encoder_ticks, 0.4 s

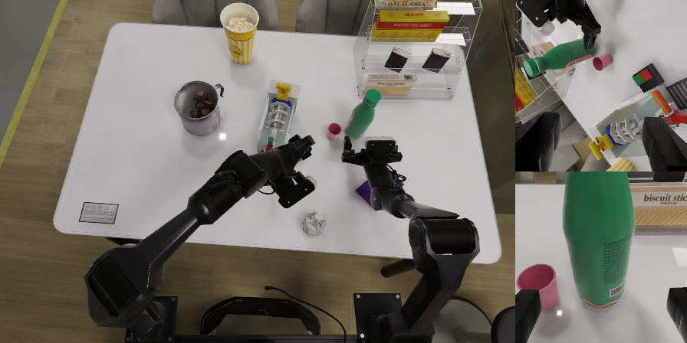R joints 3 115 -51 1 -43 2, 493 -251 82, 93 7 -37, 7 -100 -1, 89. L joints -46 100 -96 4 49 99, 341 -27 279, 52 -46 -72, -33 67 -67, 56. Camera 13 40 978, 38 1 -92, 6 -100 1
2084,3357,1473,2061,1558,2075,89,1525,3184,957,2091,2610,3170,56

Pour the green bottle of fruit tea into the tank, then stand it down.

2083,3358,1475,2055,1511,2073,89,1524,3185,961,2073,2601,3161,56
